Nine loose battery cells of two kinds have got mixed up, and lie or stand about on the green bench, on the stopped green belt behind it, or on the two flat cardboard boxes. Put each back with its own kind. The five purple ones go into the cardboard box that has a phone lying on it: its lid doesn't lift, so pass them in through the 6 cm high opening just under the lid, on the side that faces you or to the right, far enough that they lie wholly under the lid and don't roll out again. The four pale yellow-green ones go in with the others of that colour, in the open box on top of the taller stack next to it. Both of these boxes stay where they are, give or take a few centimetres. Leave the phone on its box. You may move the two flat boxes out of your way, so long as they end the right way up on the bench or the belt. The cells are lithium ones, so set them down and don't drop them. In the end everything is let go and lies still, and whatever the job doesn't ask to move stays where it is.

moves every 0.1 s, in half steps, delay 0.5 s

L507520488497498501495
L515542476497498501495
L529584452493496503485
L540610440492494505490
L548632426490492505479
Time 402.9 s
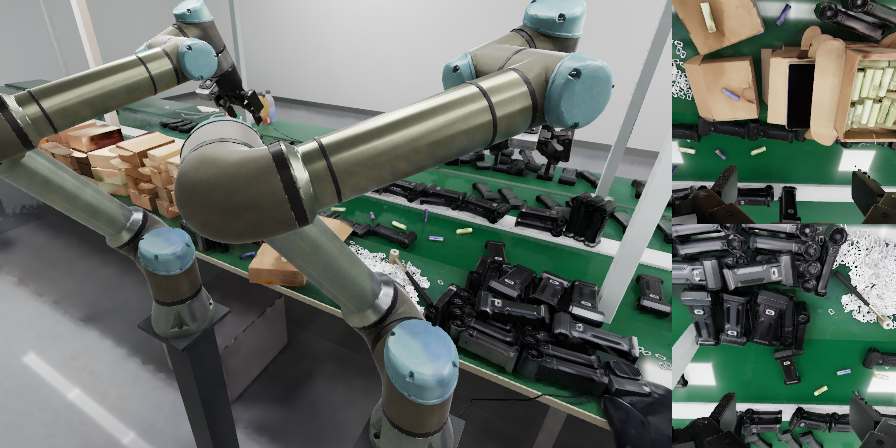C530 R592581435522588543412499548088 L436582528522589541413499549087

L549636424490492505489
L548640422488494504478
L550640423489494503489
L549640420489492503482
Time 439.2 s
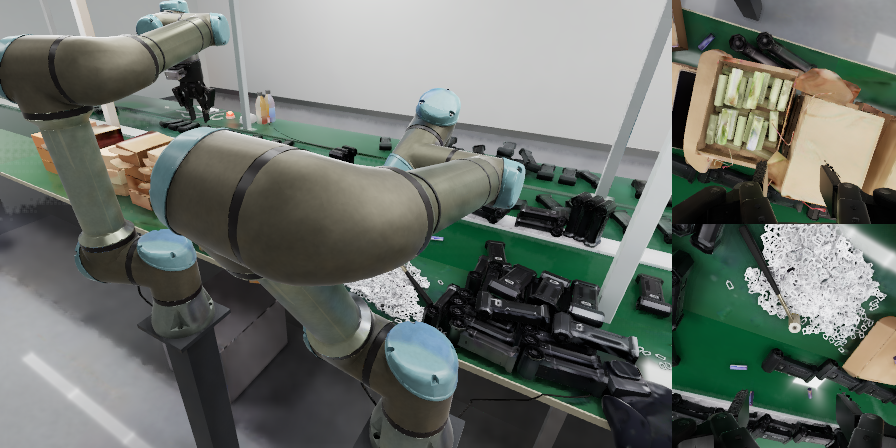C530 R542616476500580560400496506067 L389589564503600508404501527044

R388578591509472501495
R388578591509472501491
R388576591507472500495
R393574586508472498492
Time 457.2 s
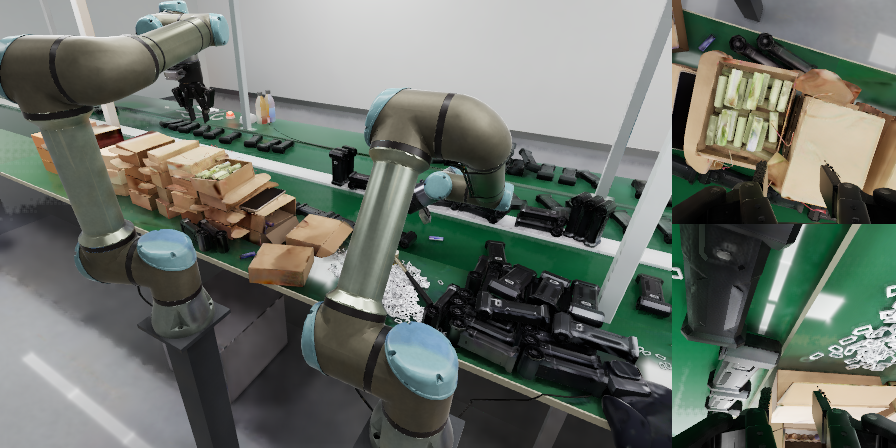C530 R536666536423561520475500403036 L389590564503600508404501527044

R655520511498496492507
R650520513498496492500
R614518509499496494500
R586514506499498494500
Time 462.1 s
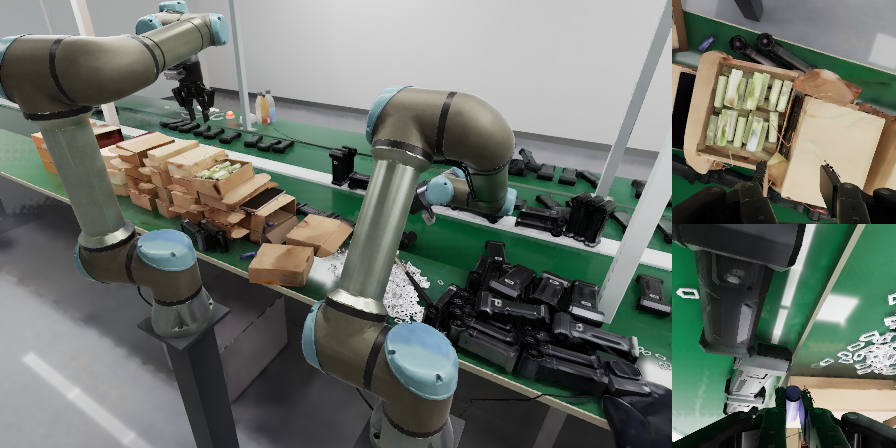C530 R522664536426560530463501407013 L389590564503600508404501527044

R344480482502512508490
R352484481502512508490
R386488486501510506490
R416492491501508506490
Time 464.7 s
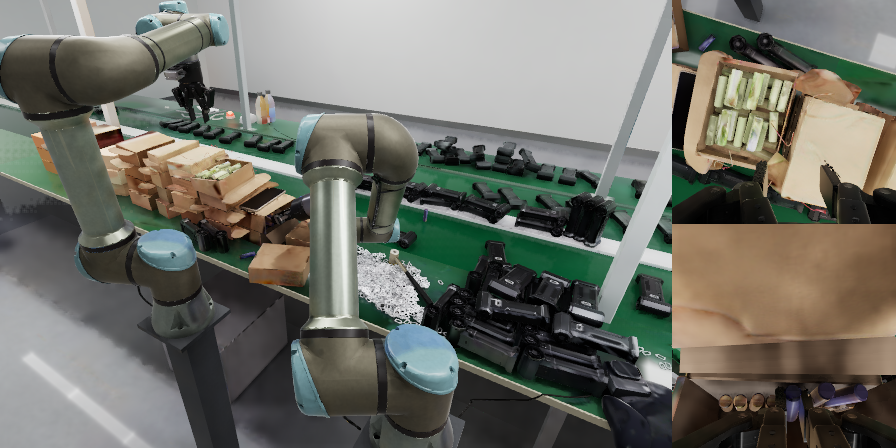C530 R445666541426550545448500414013 L389590564503600508404501527044

hold
hold
hold
hold
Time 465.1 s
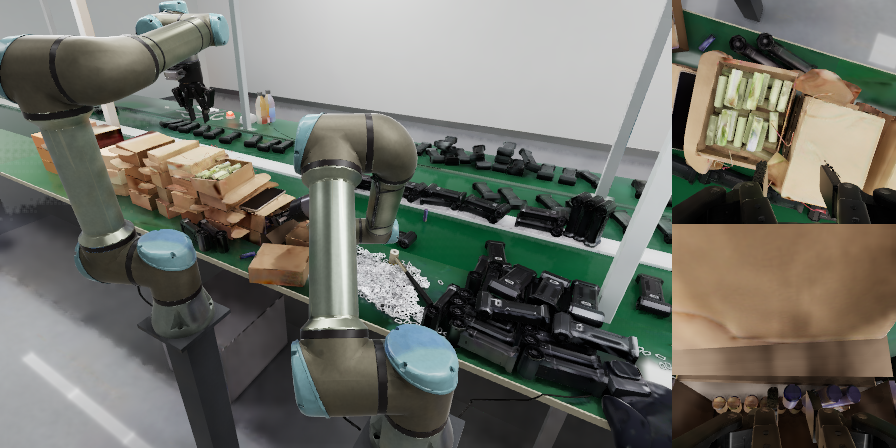C530 R444667540426550545448500414023 L389590564503600508404501527044

hold
R517492487
R535486477
R561470465
R573460462
R577462477498498492500
R574474494497496486500
R596492524493490472500
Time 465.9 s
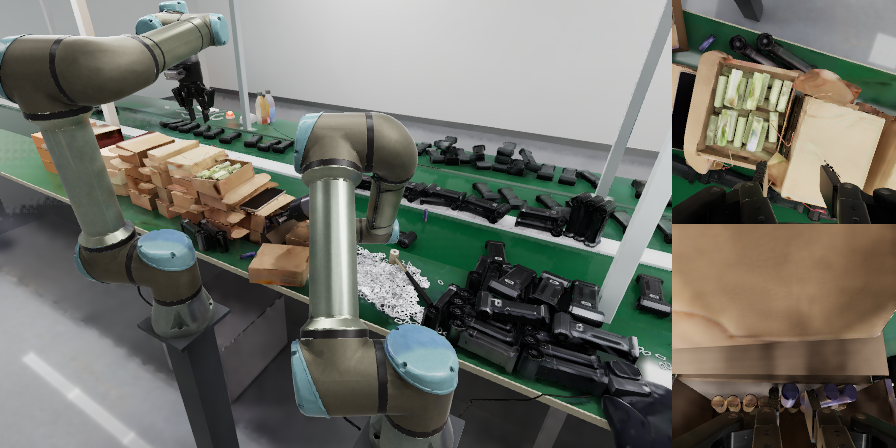C530 R447665538426550545448500414023 L389590564503600508404501527044

R619500540490488463500
R644506556487486452506
R652508559486486447506
R660510561487484445508
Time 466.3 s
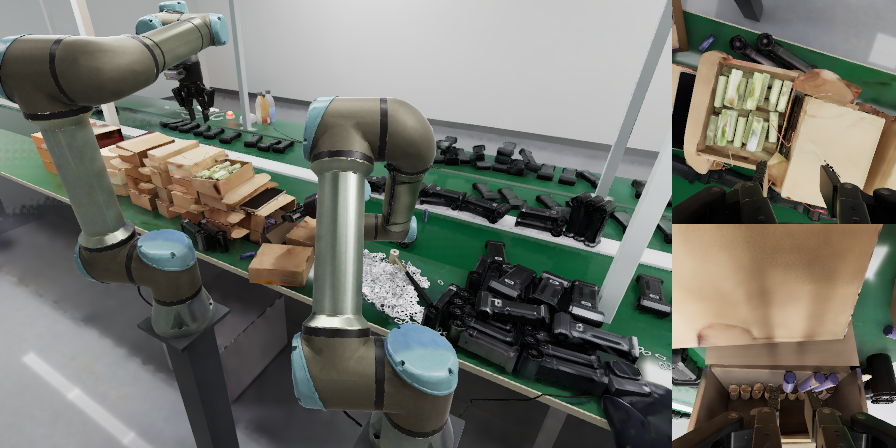C530 R461659534428555542450501413023 L389590564503600508404501527044

R659510563487482445500
R659514563486484447505
R659514563484484446500
R660514561484484446506
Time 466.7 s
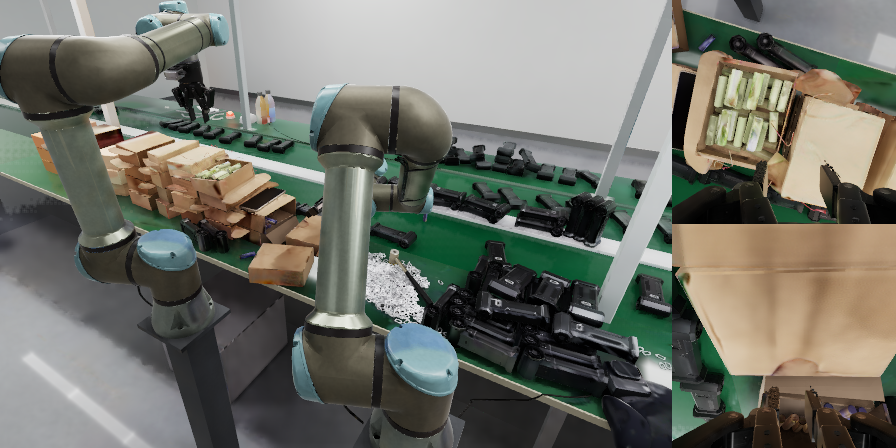C530 R483660541442574532458506410028 L389590564503600508404501527044

R660514561484484446500
R658516560485484448505
R657514562483484447500
R658514560484484446505
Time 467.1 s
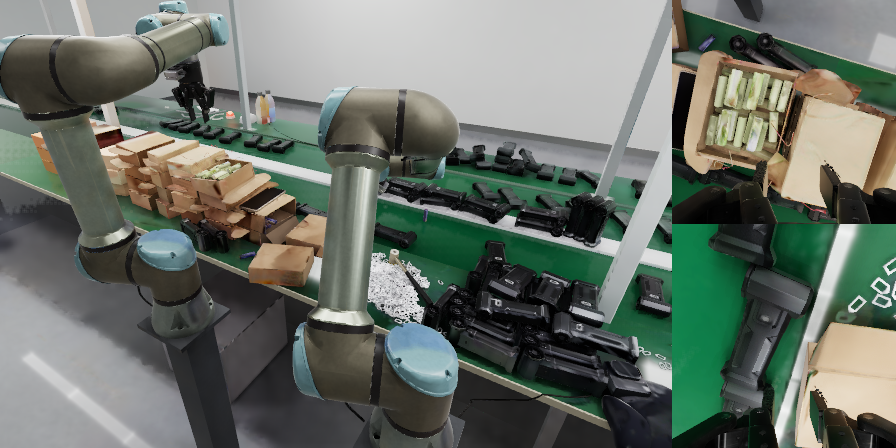C530 R515662554472594518472510404034 L389590564503600508404501527044

R660512561484484446500
R650514557487486449505
R641512554486486454500
R605510539489490465500
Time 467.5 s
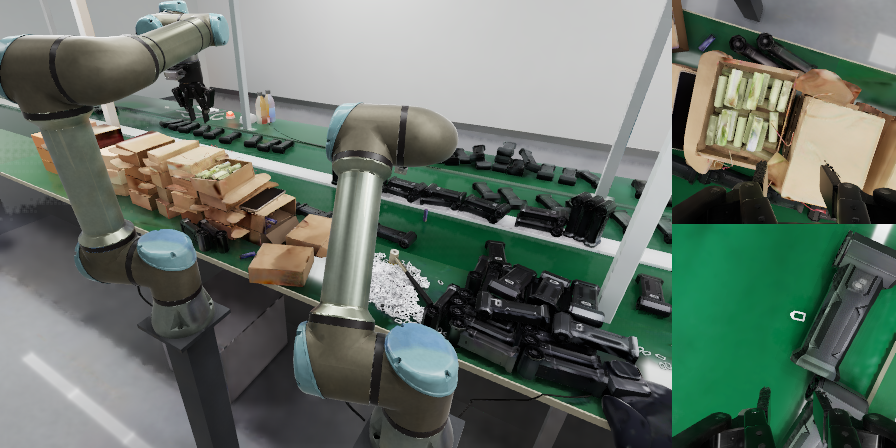C530 R543664565504600507486508401039 L389590564503600508404501527044

R576508528492492474500
R537506513497496489500
R517506506
R504504500
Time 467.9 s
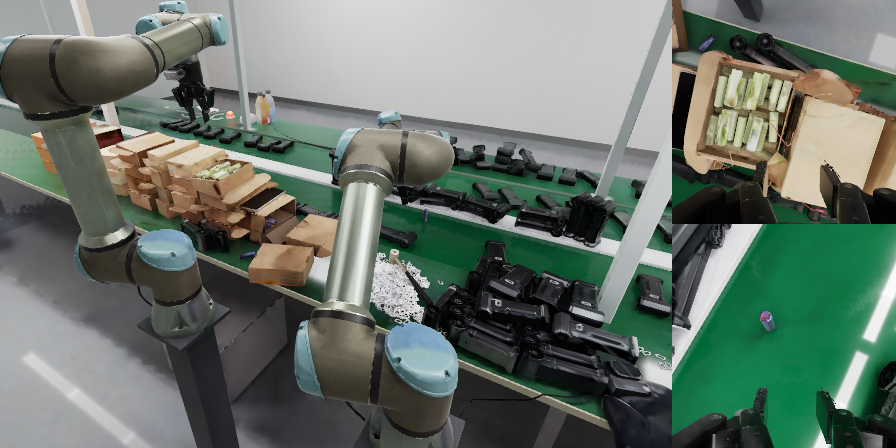C530 R567666574532595501495503400043 L389590564503600508404501527044

hold
hold
hold
hold
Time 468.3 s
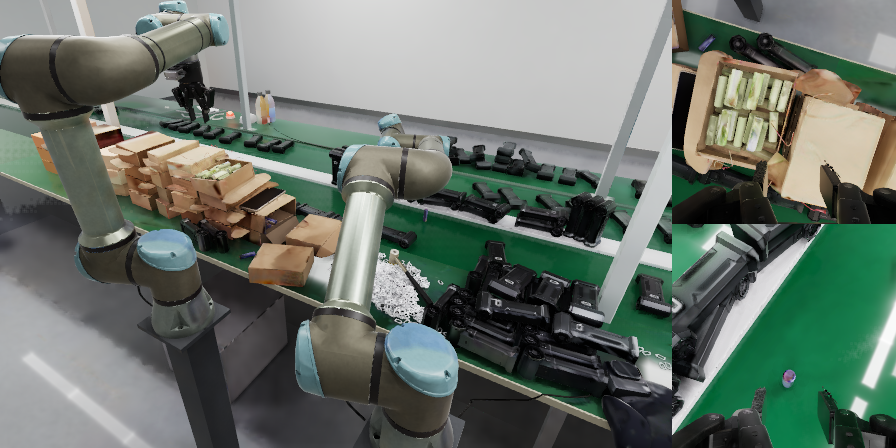C530 R576666578542591500499500400044 L389590564503600508404501527044

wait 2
R509524501
R519548500
R526564500
R524562499
R519548500
R513536498
R507522500
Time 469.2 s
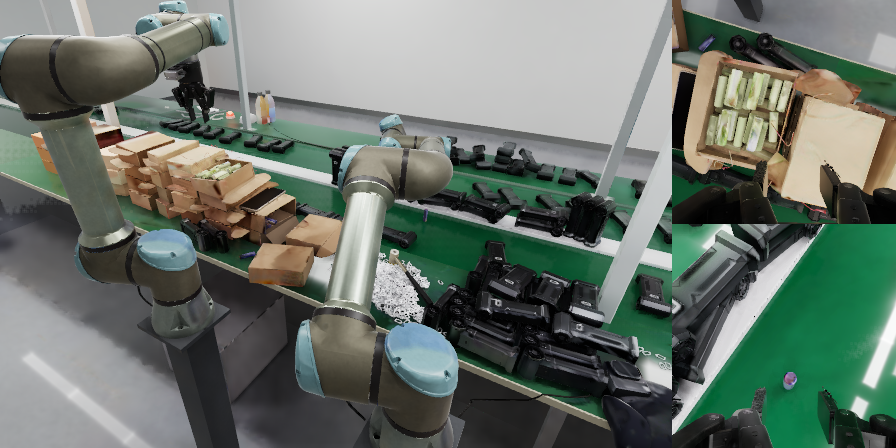C530 R579672578542591500499500400044 L389590564503600508404501527044

R504516498
R501510498498500499493
R501506498500500500493
R500500500500500500460
